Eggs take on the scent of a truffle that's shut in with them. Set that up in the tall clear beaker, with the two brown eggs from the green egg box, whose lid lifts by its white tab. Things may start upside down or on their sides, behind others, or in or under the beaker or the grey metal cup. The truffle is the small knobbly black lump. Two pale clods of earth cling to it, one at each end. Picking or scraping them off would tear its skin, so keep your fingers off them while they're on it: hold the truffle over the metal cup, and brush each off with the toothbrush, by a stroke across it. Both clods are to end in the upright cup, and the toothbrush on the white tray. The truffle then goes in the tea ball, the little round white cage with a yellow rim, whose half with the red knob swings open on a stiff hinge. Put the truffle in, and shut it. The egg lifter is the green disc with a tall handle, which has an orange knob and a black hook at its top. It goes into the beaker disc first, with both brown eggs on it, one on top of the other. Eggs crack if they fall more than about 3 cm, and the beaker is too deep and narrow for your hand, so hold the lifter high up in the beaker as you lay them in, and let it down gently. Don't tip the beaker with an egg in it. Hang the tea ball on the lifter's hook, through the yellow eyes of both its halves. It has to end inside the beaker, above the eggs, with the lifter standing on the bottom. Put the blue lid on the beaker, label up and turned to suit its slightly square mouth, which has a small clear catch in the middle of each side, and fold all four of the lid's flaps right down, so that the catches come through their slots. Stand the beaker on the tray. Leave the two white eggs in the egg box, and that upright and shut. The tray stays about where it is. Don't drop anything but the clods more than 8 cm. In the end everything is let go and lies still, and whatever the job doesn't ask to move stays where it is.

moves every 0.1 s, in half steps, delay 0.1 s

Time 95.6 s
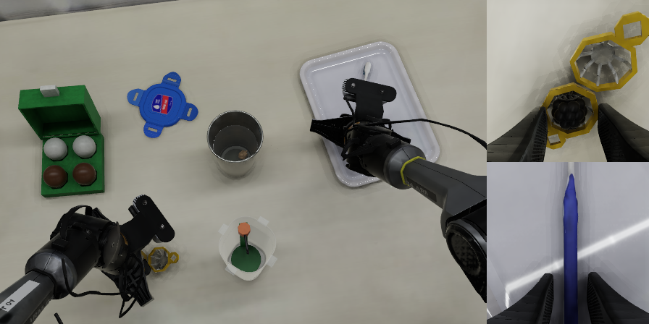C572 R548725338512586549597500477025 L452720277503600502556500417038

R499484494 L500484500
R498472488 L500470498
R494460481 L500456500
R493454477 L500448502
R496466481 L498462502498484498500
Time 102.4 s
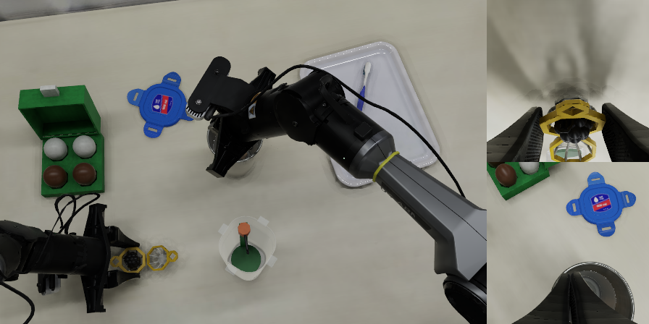C572 R484682320448584519539503592000 L452721278557582504493500600043

R389542439511420508500 L459454567513474465500
R394550433511420508500 L455458577516470460500
R412564434511426508500 L460464571515472462500
R426574433509432507500 L465466566515476464500
R460582450505456505500 L480476544511486475500
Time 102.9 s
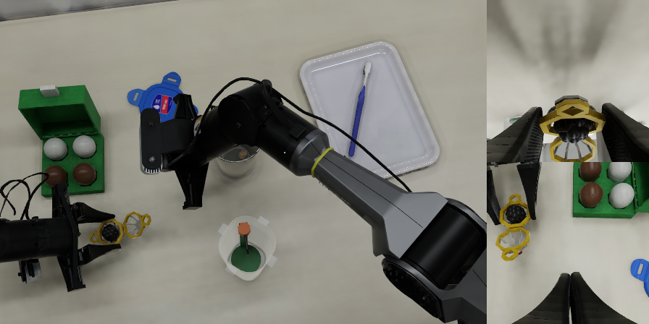C572 R464693308441581493485497599000 L444714290570568521474496597043

R485584464503474505500 L493482525506494485500
R503582478501490504500 L498488512503498492500
R508580487 L501488508
R503554496 L501490506
R498530502 L501490506
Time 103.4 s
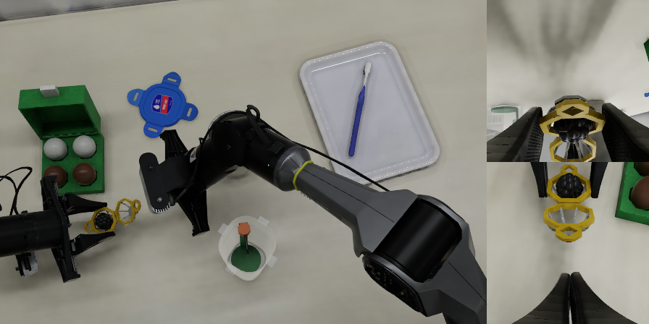C572 R463708300442580484468495595000 L442713293573563526470495595043

R495510505 L499492506
R495506505 L499494504
R497506506
R497506506
R497506504
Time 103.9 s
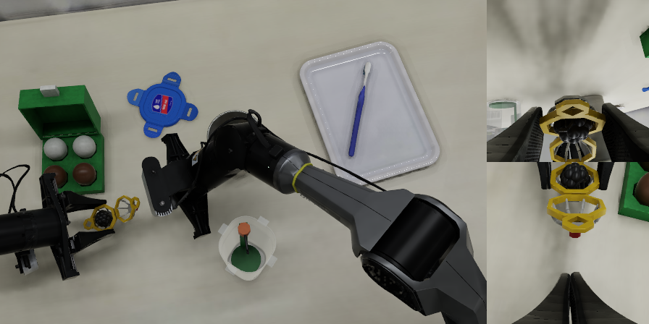C572 R463710300441580485468494595000 L442711294574561527470495595043

R498504502
hold
hold
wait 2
R482510496
R465518491
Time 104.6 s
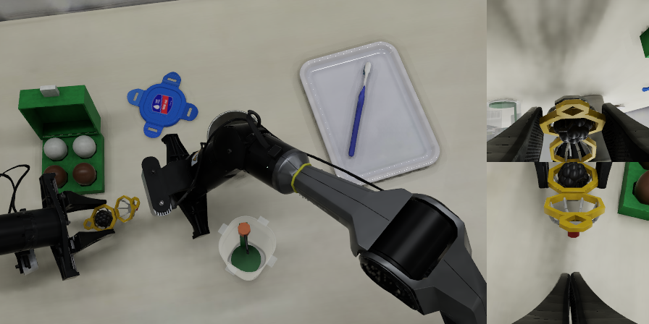C572 R463711300441580485469495595000 L442711294574561527470495595043

R453514490502502500500
R450502485
R463474489
R479454493
R485444494
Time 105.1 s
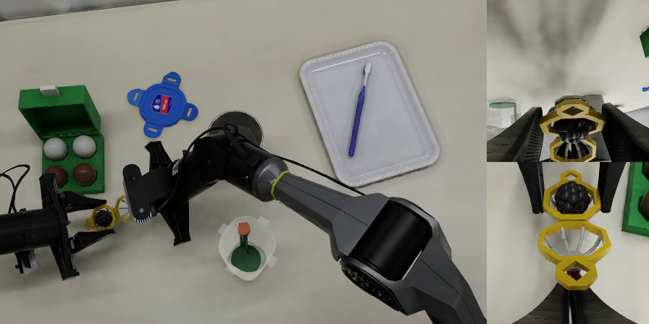C572 R456713299441580487471495596000 L442711294574561527469495595043

R481436489
R466436483
R455442478
R449458473
R449480471
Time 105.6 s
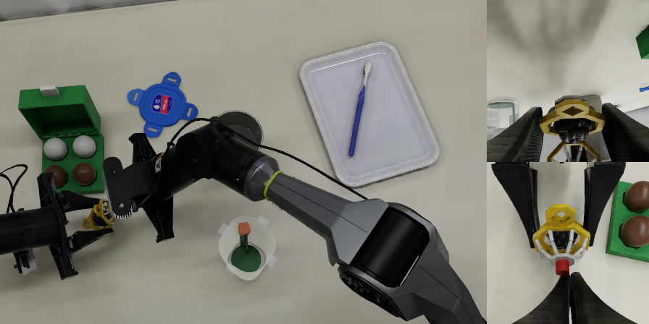C572 R450704298440579488472493596000 L441711294574561528469495595043

R451500475
R453508477
R460514480
R468514482
R482506487
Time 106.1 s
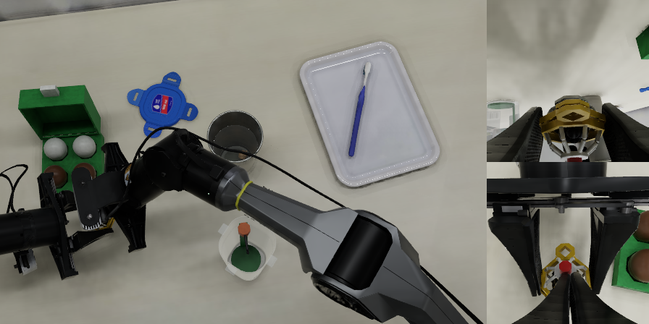C572 R441705295441580487471494596000 L441712294574562528469495595043

R486504486 L505498497
R488502484 L508496497
R488500484 L508494497
R488500484 L508494497
R488500484 L506494497
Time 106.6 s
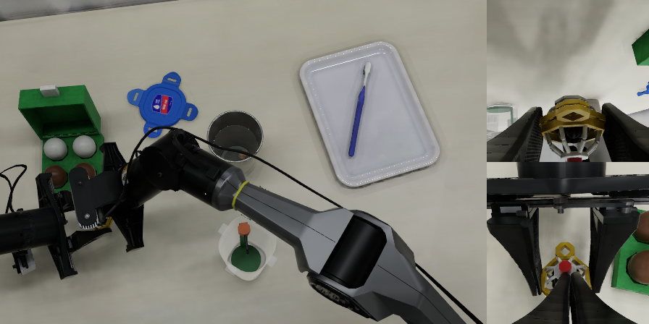C572 R440706295441580487471494596000 L440712295573563528468494595043

R494488487 L506496497
R500478486 L506496497
R506464489 L506494497
R512452489 L506496499
R517444492
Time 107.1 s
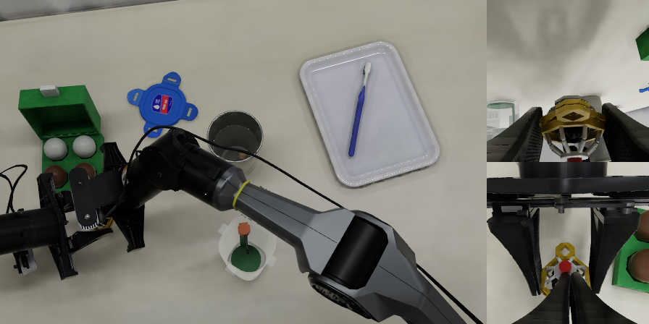C572 R441704294443581486470495595000 L442711294575560527469495595043

R519442494 L496504501
R527446498 L485508504499496506500
R530452502 L483508506501496506500
R547458498492500497512 L502514502496506512500
R564462492489502494512 L519518496494516515500
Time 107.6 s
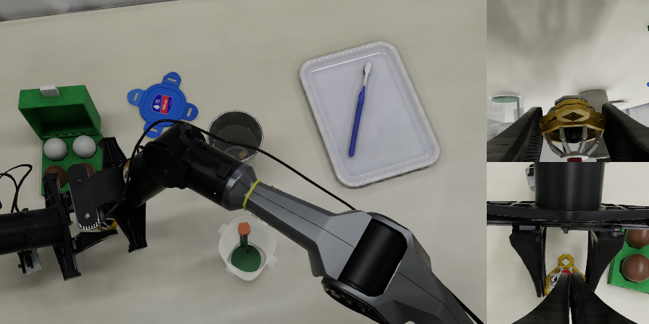C572 R443695293441580487469493595002 L443711294576560526471496596043

R583448485485506494528 L546524490491530523500
R593430480484508496521 L564526487490542527500
R596410477486512500532 L573526486492546531500
R594400476489514505522 L572526488495548536500
R594400478495518507533 L560528492500540532500
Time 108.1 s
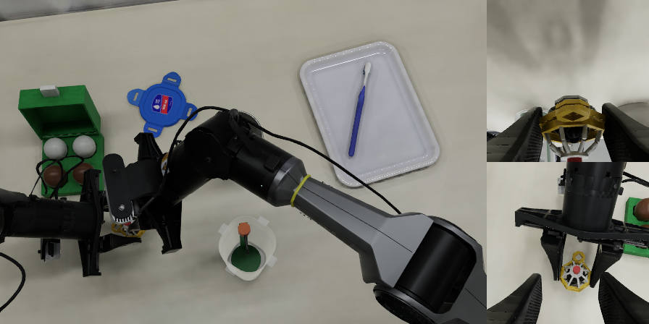C572 R460681289441579483476502597052 L457715291568573500500500600043

R595404481497520508523 L547528496502532529500
R607428486501518506532 L524532503502518518500
R616450492505516505522 L505538507503506510500
R622490490508508499515 L497538510
R623516488509500495505 L495536509
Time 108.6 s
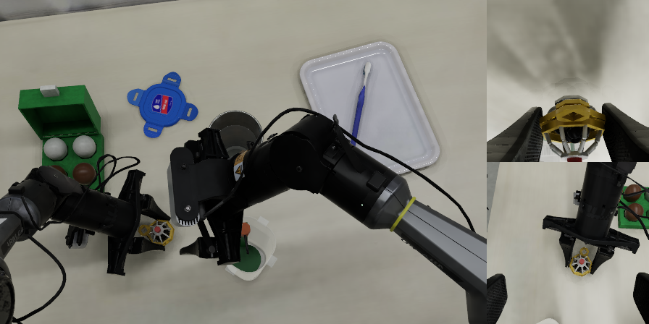C572 R482668286437577490486501599097 L463721289559580491514501599043

R618542482507492491500 L495524507
R610554477504488488500 L495514505
R593550472501486490500 L497508504
R576544472499486492500 L498508502
R547524478499490496500 L498508502
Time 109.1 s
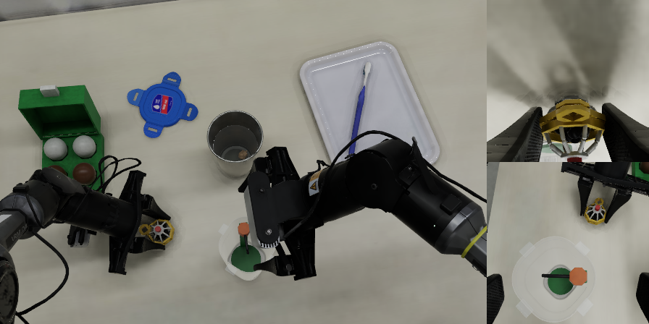C572 R501677282443581489481500598099 L463723290559581492514500599043

R526508485 L496506501
R514500490 L498504500
R509498491
R509498491
R509498493
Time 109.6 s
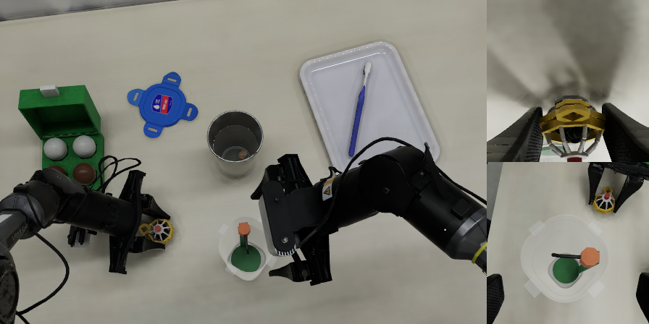C572 R504679281444582488479500598099 L463723291558581493513499599043

R507498493
R505498497
hold
hold
hold
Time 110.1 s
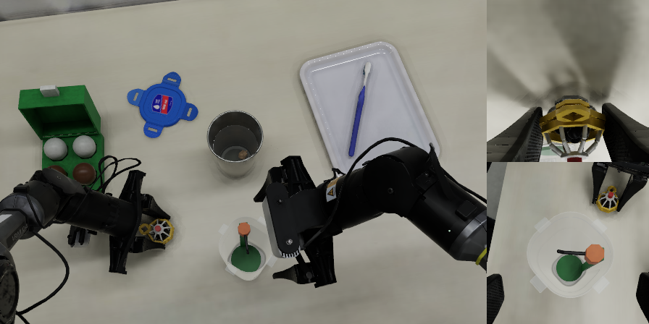C572 R506678280444582487478500598099 L463723291558581493513499599043

hold
R486518496500502500500 L498502498500500500521
R475534495500504502500 L498500500500500500521
R463550493502506502500 L500498500500502500513
R452560496502508502500 L502494502
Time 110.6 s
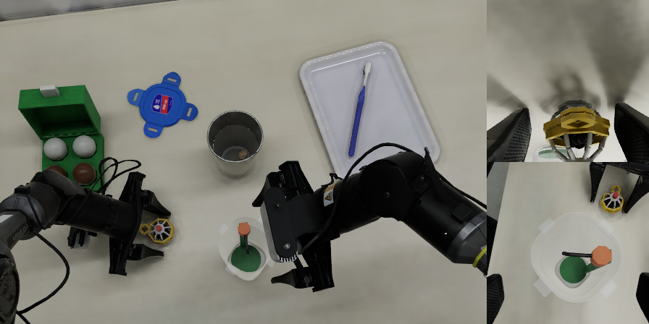C572 R504681279444582486478501598099 L463724290558581492513500599062

R456558498502506500500 L494482503
R460552501 L483470504
R473534504 L477460505
R483520504 L475452509
R491510505 L474454511510514503500
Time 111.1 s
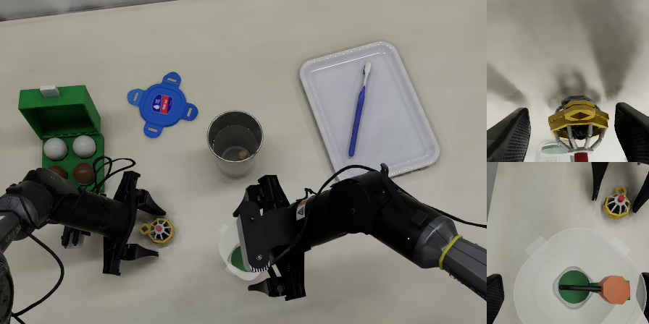C572 R498690277444582488481501598099 L460722290558581492514500599063

R494508503 L477458509517526506500
R495506503502502500495 L466458514528544514496
R497506504502502500495 L457456516538556519500
R497504504502500500490 L442456524543562526493
R498504502500500500490 L432460527544562530495
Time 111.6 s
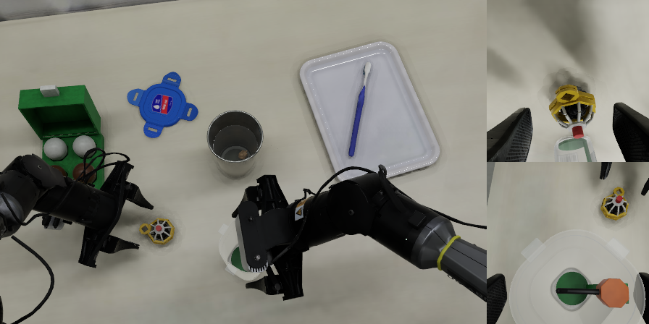C572 R497690278443581489481501598093 L454715292550586492536488593059

R498502502500500500490 L421464534546562534494
R498502502500500500490 L414466539545560538500
R500502502500500500490 L407470548547558541494
R500502500500500500490 L402472555549558543495
R500498502500514500495 L401478559550558545500
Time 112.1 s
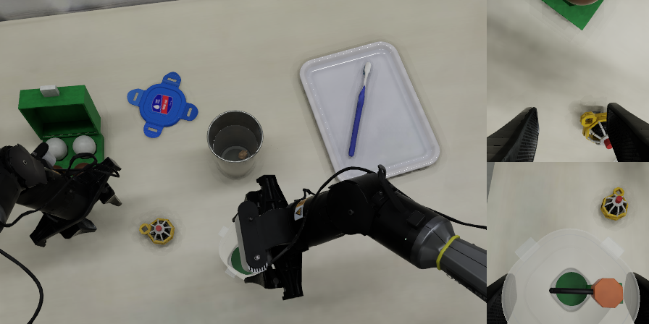C572 R497690278443581489481501598080 L439710297527596501574479564049

R499494504500530500495 L403480561548558547500
R499494504500544500495 L411486559546558547500
R501494504500548500505 L418492551542558546500
R503494506502550500500 L436498542537552539500
R503492506502550500500 L449498535532544535500
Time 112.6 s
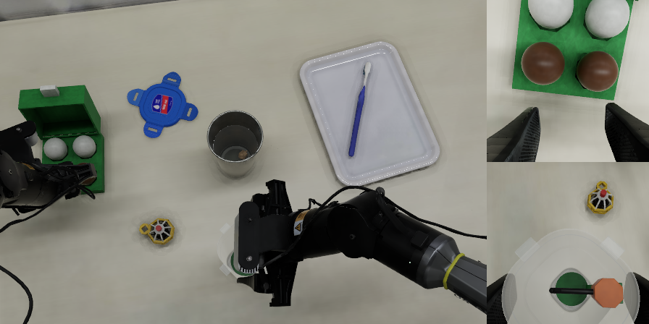C572 R496690278442582501503502600079 L423710307504597523596490524048

R503492506502552502500 L470494524521528523500
R503492508504552503500 L483490518513514512500
R503492510504552503500 L490488511507504507500
R503492510504550503500 L493488507505502505500
R505492511502550502500 L493488507506502503500
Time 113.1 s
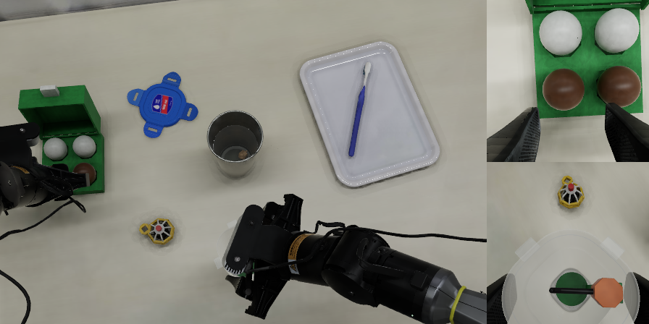C572 R496690278448582522541501591079 L418711309498595532600499508048

R507494509502550502500 L495488507
R507494509502552502500 L495490507
R507494509502552500500 L497492504
R505492511502552500500 L497496504
R506492513502552498500
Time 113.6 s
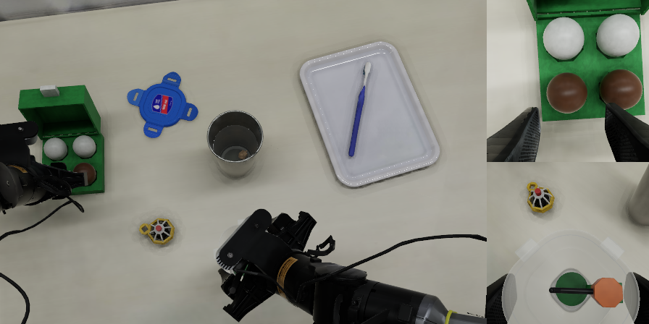C572 R497690277456582537567502574079 L418710310498594534600500508048

R506492513504552499500
R508492513504554499500
R508492513504554499500
R510492514504554499500
R510494514504554499500
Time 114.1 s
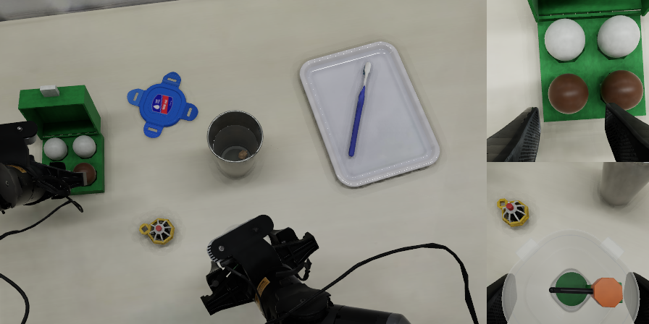C572 R496690277471582549588503547079 L418710310498594534600500507048

R510494514504554499500
R512498514505552497500
R515502512505550497500
R515502512505536497500
R515502510505522495500
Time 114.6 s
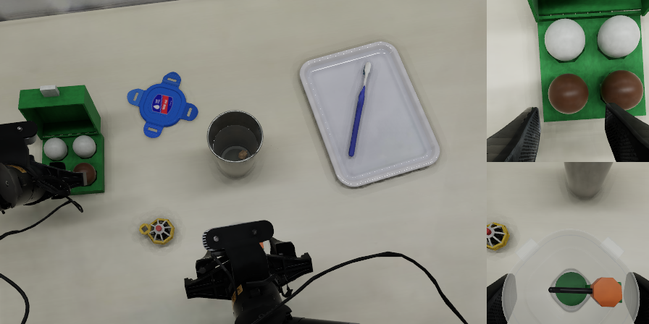C572 R496690278488582556599503517079 L418710310498594534600500507048

R513502508505510495500
R513502508503506494500
R513502508503506494500
R513502508503504494500
R511502508503504494500
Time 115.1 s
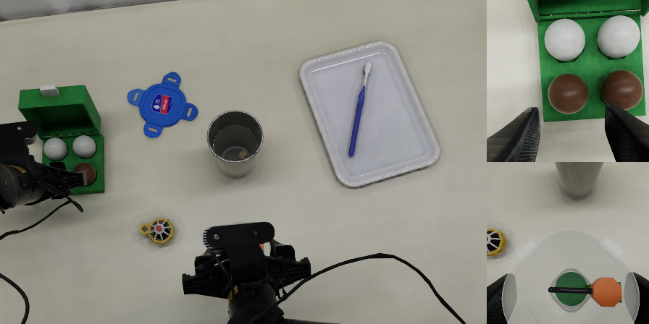C572 R496690278490582556599503512080 L418710310498594534600500507048

R509502505503502494500
R507500505
R506500503
hold
hold
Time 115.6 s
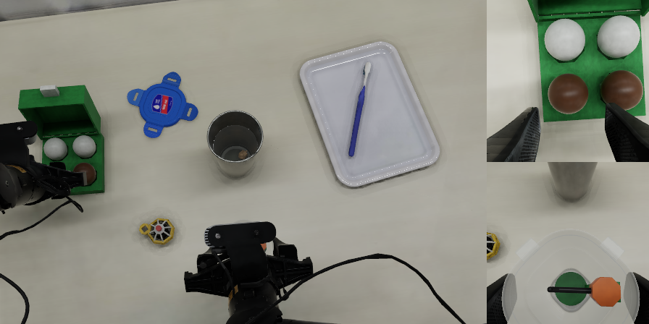C572 R497690279493582558599501510080 L418710310498594534600500507048

hold
R502500500500500500520
R502500500500500500520
R498498500500500502512
R492494499
R492480499
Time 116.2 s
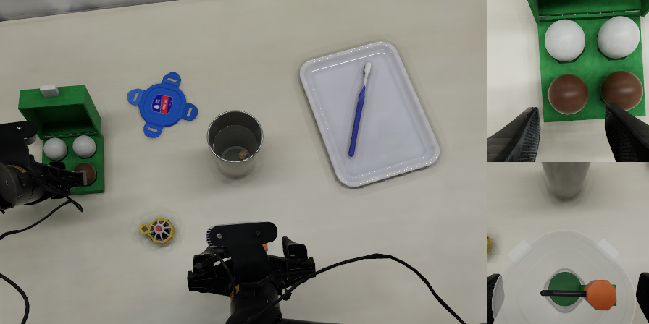C572 R499691279496582558600499509098 L418710310498594534600500507048

R492464499
R492450499
R494442499
R494450499493486505500
R496460497487474506500
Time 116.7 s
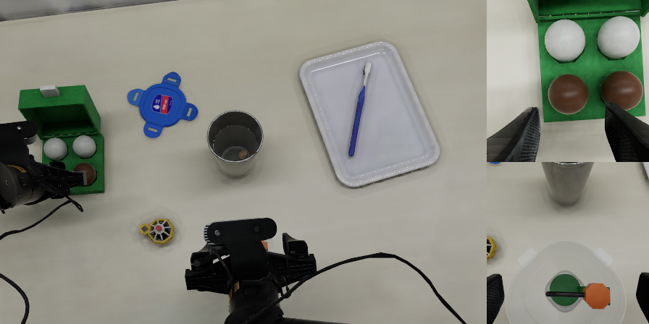C572 R498686279495582558599498511098 L418709310498594534600500507048

R494460499483452508500
R492456497481438509500
R490458497485426510500
R493458495489422507500
R493466495494420503494
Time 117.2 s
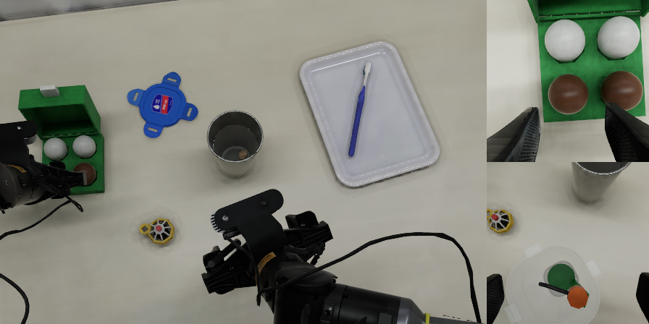C572 R500679280478588543590501543098 L418709310498594534600500507048

R495470495498418502494
R495478495500418500488
R497484494500420498488
R499490492500420498488
R501492490500422498488
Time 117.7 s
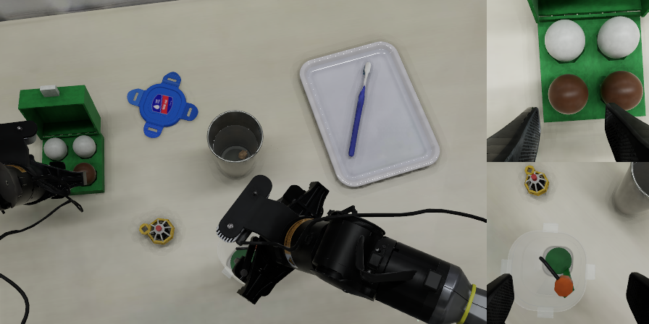C572 R503677280466591522553500585082 L418709310498594534600500507048

R505490491500422500488
R505490491500422502488
R505488493501432506488
R505486495503444508488
R498484498503466508488
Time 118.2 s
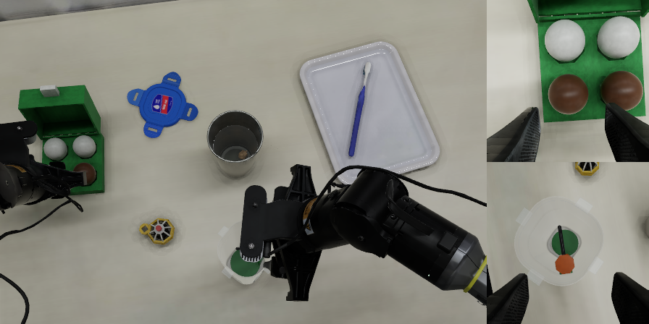C572 R507678279462593499500501600057 L418709310498594534600500507048

R494486501501484508488
R490486503501496508488
R488486502501500506488
R488486502501502506488
R488486502501502506488
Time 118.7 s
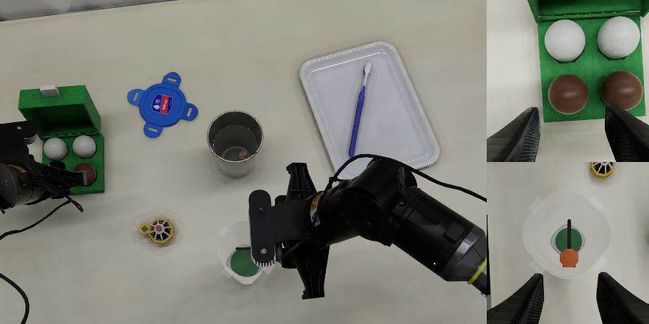C572 R507678279462592497493501600034 L418709310498594534600500507048

R490488501499502506490
R492492501499502504494
R494494501
R496498501
hold
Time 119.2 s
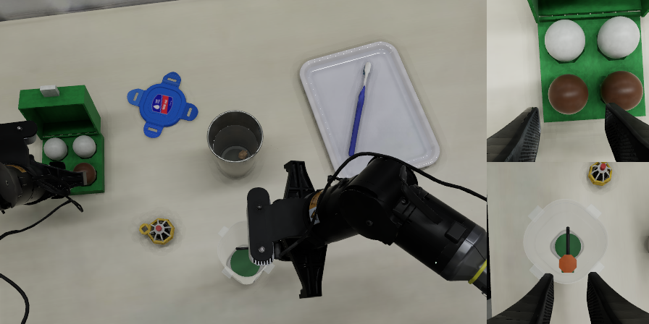C572 R506676279460591497493501600024 L418709310498594534600500507048

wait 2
R488520498 L499518508
R475538493502502500500 L496538518500498500500
R471552492 L495548524
R475558493 L497548524
R484550498 L497538520
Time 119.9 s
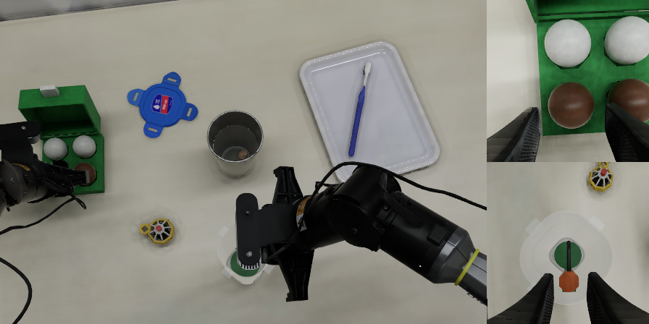C572 R502682278459591498494500600024 L417716313497594533600500508048

R486544498 L500532516
R492528497 L501518510
R499518496 L501508506
R503510494 L501502504
R503508494
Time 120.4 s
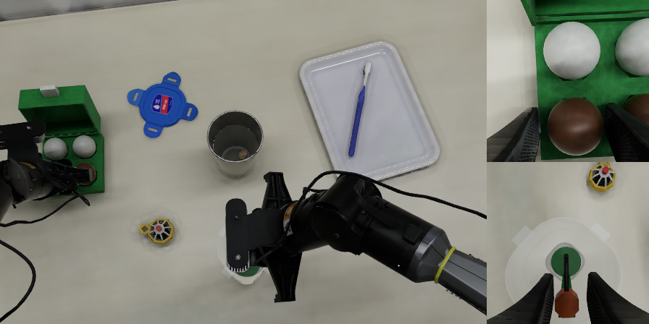C572 R500687278459591498495499600024 L416720315497594534600500509048

R503508494
R503508494
R503504496500500500495 L502500500500500500495
R502500498500500500495 L500498498500500500495
R502498498500500500490 L500498498500500500490
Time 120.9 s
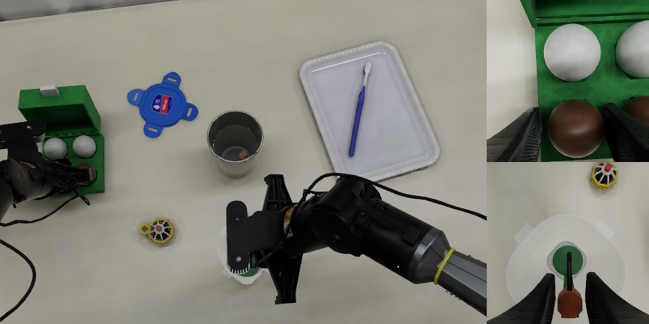C572 R500687278459591498494500600021 L416720315497594534600500509045

R502498500500500500490 L500498498500500500490
R500498500500500500492 L500498498500500500490
R500498500500500500495 L500498498500500500490
R502498498500500500495 L500498498500500500495
R502498498500500500505 L500498498500500500495
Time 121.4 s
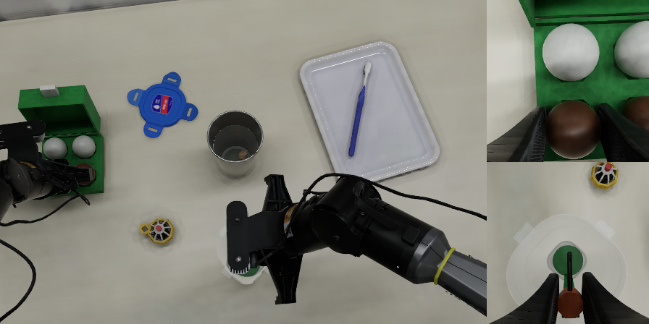C572 R500688278459591498494500600017 L416720315497594534600500509038

R503474496 L500472498500500500495
R503450494500502502500 L500446498500500500505
R505426495499506504500 L524418489500510500500
R506412497501510506500 L543404480502520500500
R510410497503514508500 L575410466502534498500
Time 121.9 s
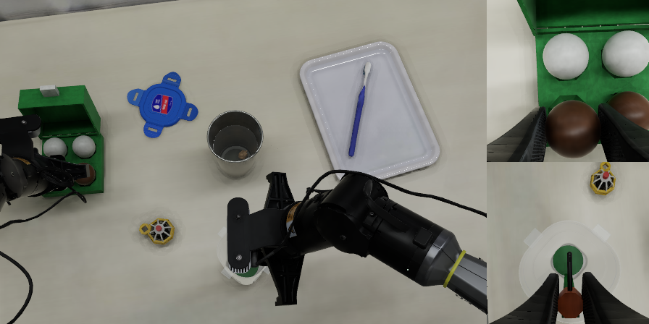C572 R500681277458591498497501600017 L418712314498594535600499507038

R512412498503514510500 L597424455503546496500
R518414498502514512500 L609438442505554495500
R522414499502514514500 L614446435505556493500
R527416498502514516500 L616448433507558491500
R530420500503512521500 L618448435510558489500
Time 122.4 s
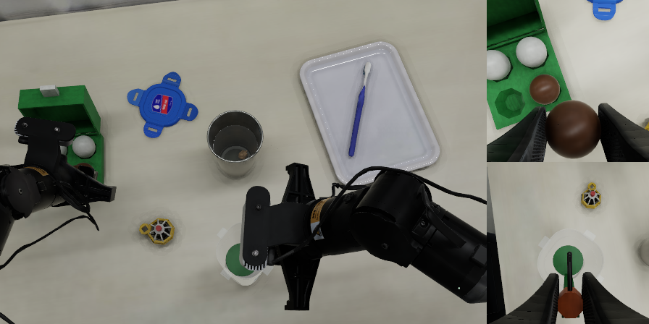C572 R503663276450586504507500600017 L439694305515591540596497471038

R520444499502508514500 L618448435514560488500
R512466500501504508500 L618450435516560486500
R504484501 L620450436518562484500
R504488503 L621452438518562484500
R502488502 L622452436519564482500
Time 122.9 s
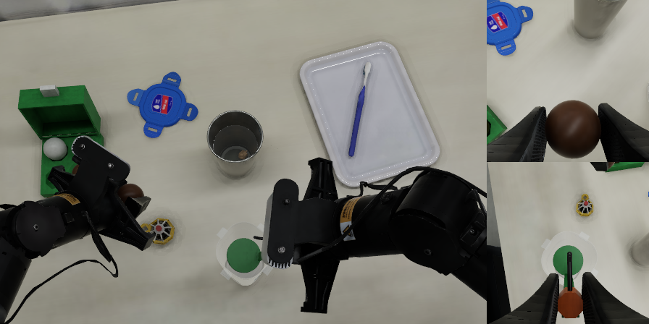C572 R506658276445584505510500600017 L461684296537584541578496437038

R502488502 L622454436519564482500
R502490502 L621456430517564480500
R502492502 L621458426515564480500
R502496500 L613468427511558481500
L604474429508554483500
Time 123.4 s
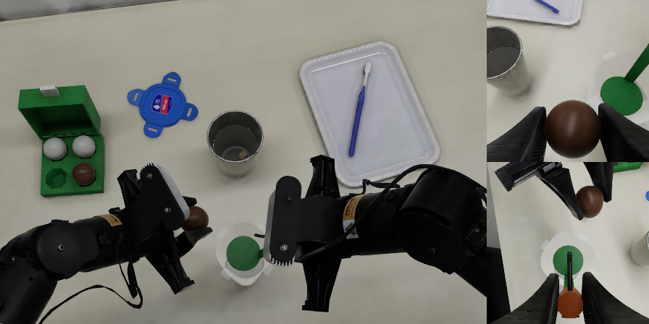C572 R506656276445583506510500599017 L484675284562572531544500410038

L583502455504536488500
L563530478501522492500
L537530493499510496500
L516520498
L506510497
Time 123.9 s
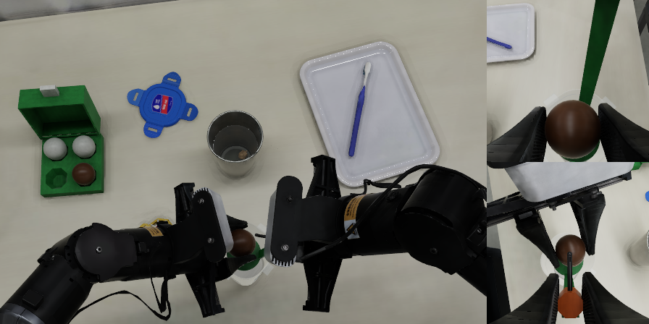C572 R506656276445583506510500599017 L498676278572567519524502403038

L503508494
L503508492
L503508494
L503508494
L501506496
L501502496
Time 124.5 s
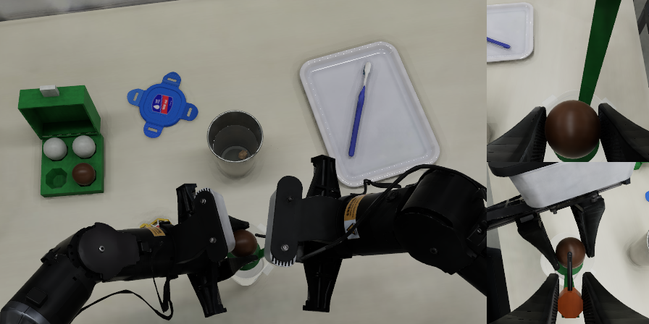C572 R506656276445583506510500599017 L499677277572567519525501403038

hold
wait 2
L500512500
L500526498
L500534498
L500534500
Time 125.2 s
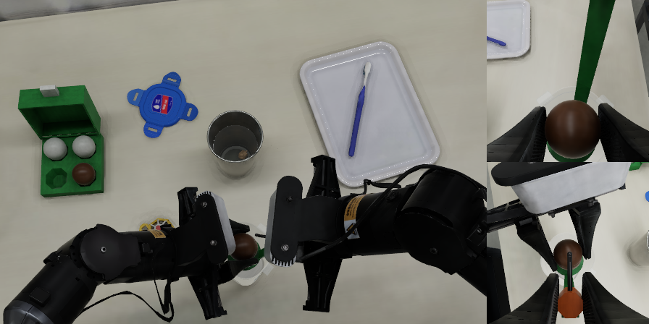C572 R506656276445583506510500599017 L499681276572567517524499403038

L500532502
L500530502
L500520502
L500508502
L500506502
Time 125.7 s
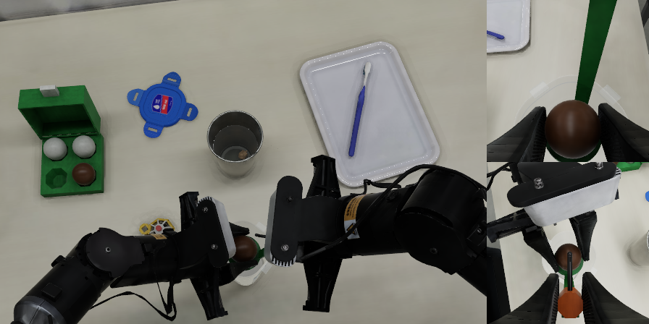C572 R506656276445583506510500599017 L499685277572567519525500403038

L498506500
L498506500500500502514
L498506500500500502510
L498506500498500502505
L496508499
